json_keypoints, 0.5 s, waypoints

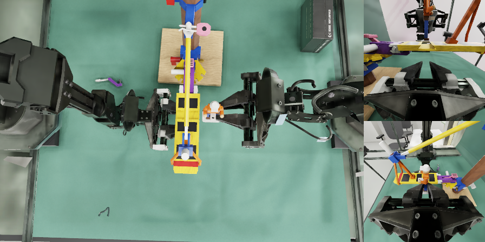R -28 -44 178, 1 92 -40, 100 -2 -2, 10. L -29 3 86, -4 -99 12, -100 4 2, 21. Camera -154 8 795, 17 3 -98, 1 -100 -3
{"right": {"points": [-29.8, -154.4, 225.7, -43.0, -44.0, 178.2, -13.1, -44.6, 177.8]}, "left": {"points": [-24.6, 121.7, 71.2, -49.4, 3.5, 86.2, -8.4, 1.8, 85.2]}}

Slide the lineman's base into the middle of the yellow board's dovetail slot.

{"right": {"points": [-29.7, -150.5, 224.7, -42.0, -39.7, 178.1, -13.4, -40.2, 177.9]}, "left": {"points": [-24.5, 121.7, 71.1, -49.6, 3.5, 86.2, -8.2, 1.8, 85.2]}}
